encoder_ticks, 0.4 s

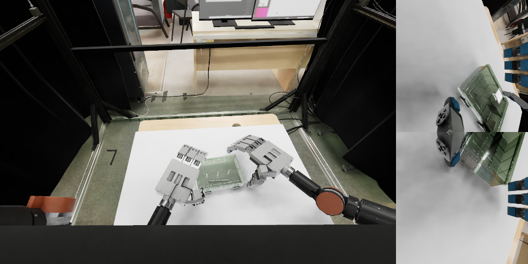R joints 118 -63 20 78 -96 -21 -42, 466 -208 28, -5 6 -100, -100 -5 5, 137, tips -102 -36 149, -161 -197 130, -132 -215 127, -103 -233 125. L joints -107 -101 3 66 -99 67 -99, 397 18 68, 17 2 -99, 98 13 17, 136, tips -104 38 147, -152 198 132, -122 214 131, -91 228 130. Torso joints 453. Base. Head 0 50. Camera 129 -1 701, 64 1 -77, 0 -100 -1
3392,1326,2281,2937,953,1811,1574,137,-102,-36,149,-161,-197,130,-132,-215,127,-103,-233,125,835,899,2080,2794,921,2813,923,136,-104,38,147,-152,198,132,-122,214,131,-91,228,130,453,0,0,2048,2048,2618

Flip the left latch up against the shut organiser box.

3383,1313,2282,2934,960,1806,1555,140,-102,-36,149,-160,-196,130,-132,-215,127,-102,-232,126,860,877,2042,2744,973,2803,898,139,-104,39,146,-152,197,132,-122,213,131,-91,228,130,453,0,0,2048,2048,2618
